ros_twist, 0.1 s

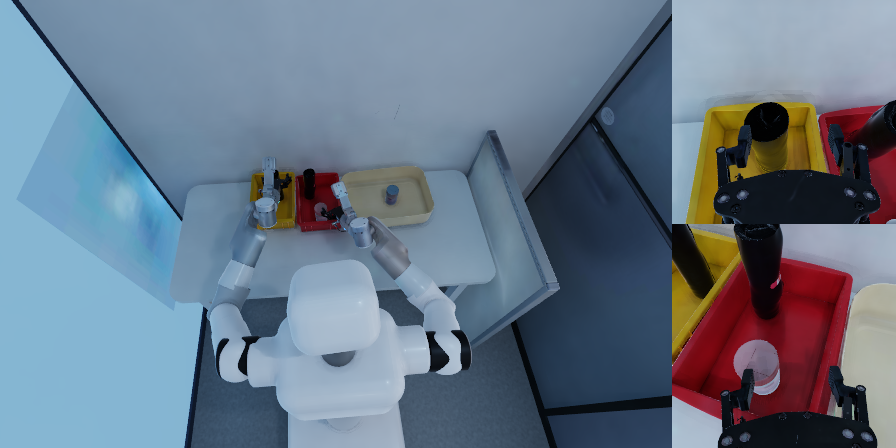R 583 10 117, 77 35 -54, 41 -91 0, 70. L 681 218 183, 90 -1 -43, -1 -100 0, 69. Camera -145 1 1220, 51 0 -86, -2 -100 -2

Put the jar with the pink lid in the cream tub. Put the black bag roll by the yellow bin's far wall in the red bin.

right_twist: {linear: {x: -0.013, y: 0.046, z: -0.005}, angular: {x: 0.00, y: 0.00, z: 0.00}}
right_gripper: {position: 0.070}
left_twist: {linear: {x: -0.003, y: 0.025, z: -0.006}, angular: {x: -0.02, y: 0.00, z: 0.03}}
left_gripper: {position: 0.070}
